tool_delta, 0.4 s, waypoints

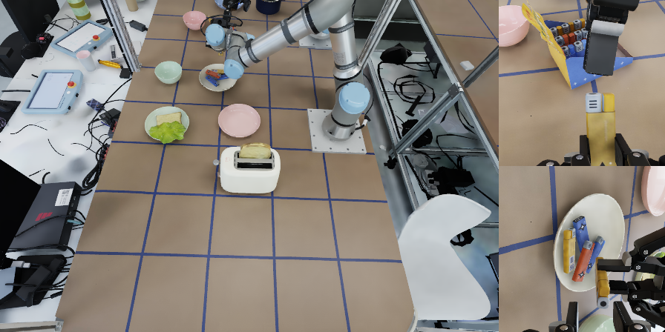R -89 825 1225, -27 70 -66, 1 -69 -73, 33. L -96 867 1159, 2 72 70, 100 5 -8, 25. Camera 999, 5 87 49, 100 -5 0

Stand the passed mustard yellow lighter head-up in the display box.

R499505502497500502501 L504501500501502490475
